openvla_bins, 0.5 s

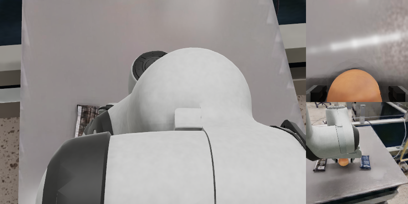R 4 67 930, 0 41 91, 100 7 -3, 77. Camera 908, 0 -41 -91

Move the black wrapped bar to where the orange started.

99 113 95 128 128 128 255
